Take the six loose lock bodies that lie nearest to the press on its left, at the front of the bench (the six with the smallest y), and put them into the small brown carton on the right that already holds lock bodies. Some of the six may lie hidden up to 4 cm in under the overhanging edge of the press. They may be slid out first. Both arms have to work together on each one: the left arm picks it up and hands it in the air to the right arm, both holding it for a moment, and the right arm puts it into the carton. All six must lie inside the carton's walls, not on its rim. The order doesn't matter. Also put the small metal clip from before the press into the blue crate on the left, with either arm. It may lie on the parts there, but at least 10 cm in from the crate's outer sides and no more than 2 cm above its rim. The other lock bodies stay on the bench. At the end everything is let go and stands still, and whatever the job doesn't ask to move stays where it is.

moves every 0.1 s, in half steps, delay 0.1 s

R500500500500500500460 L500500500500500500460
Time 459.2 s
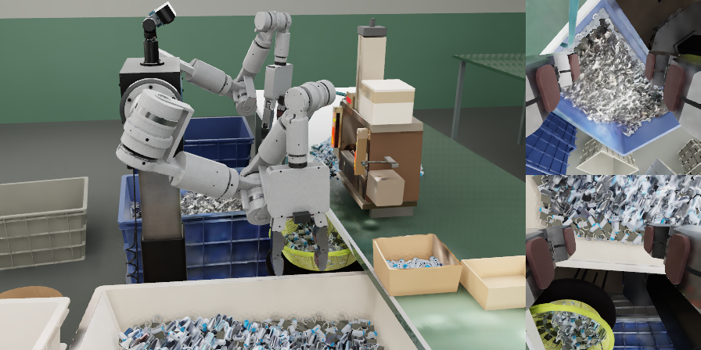C520 R528692587503600498401503484101e499647627 L513666811492600500449495414102e482623832

R505498497500500498460 L500502502500500500460
R504498499500500498493 L500502502500500500477e489488523
R502500498500500500492e502508488 L500502500500500500480e491488523
Re502508488 L497502504502498500505
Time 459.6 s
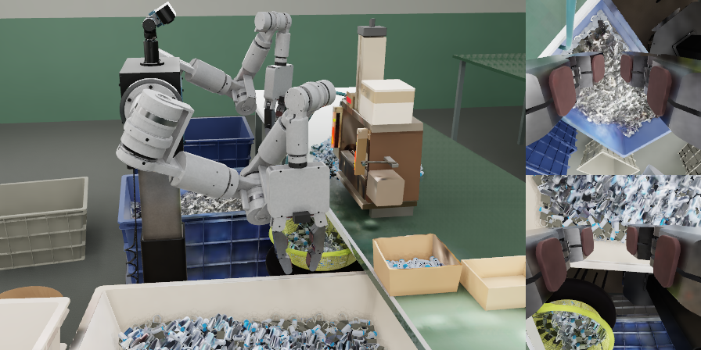C520 R528692587503600499401503484053e499647627 L513666810492600499448495415035e482622833

R503500496 L498502502500498500505
hold
hold
hold
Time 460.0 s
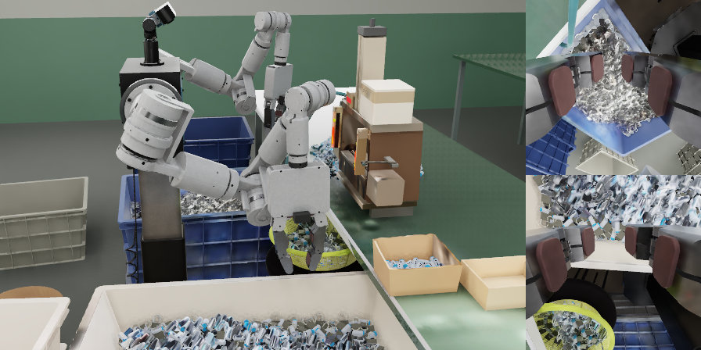C520 R528692587503600499401503484052e499648626 L513666811491600499449495414034e481622834

L500500500500500500507
hold
hold
hold
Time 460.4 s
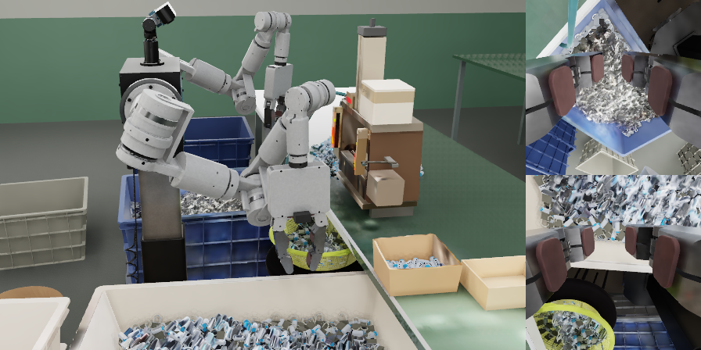C520 R528692587503600498401503484053e499648626 L513666811491600499449495414033e481622834

L500500500500500500509
hold
hold
hold
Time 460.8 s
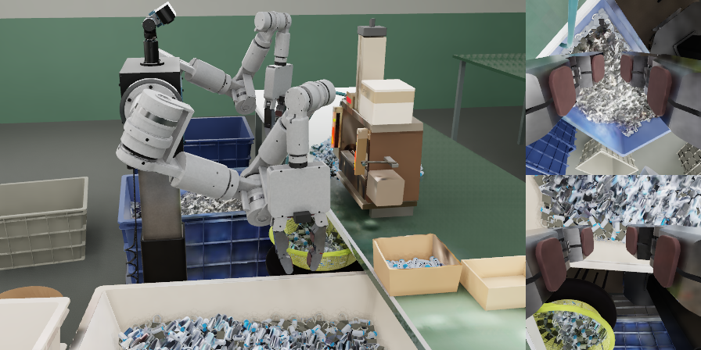C520 R528692587503600498401503484053e499648626 L513666811491600499449495414033e481622834

L500500500500500500507
hold
hold
hold
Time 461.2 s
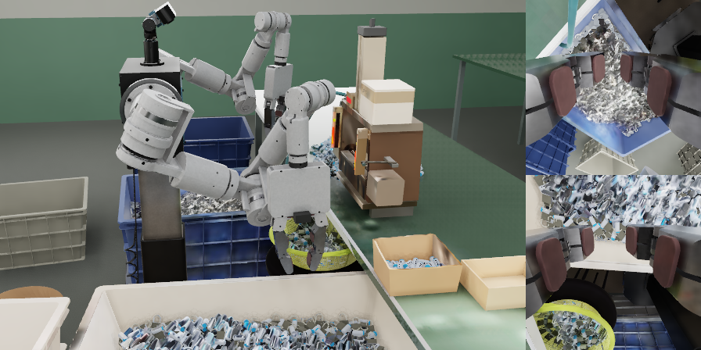C520 R528692587503600498401503484052e499648626 L513666811491600499449495414033e481622834

L500500500500500500508
hold
hold
hold
